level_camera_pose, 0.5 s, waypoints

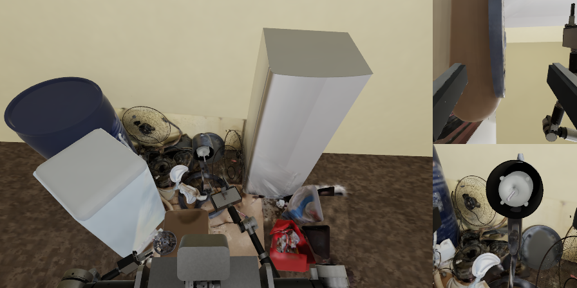R 31 1138 652, -40 5 91, 91 2 40, 82. L -352 1414 339, 85 1 53, 2 -100 -1, 51. Camera 1856, 2 77 63, 100 -2 0
R508784413460505591591502540082 L412853335585501553502400499051

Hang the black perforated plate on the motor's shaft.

R507784414460503591591502540082 L412855335584501554501400500051
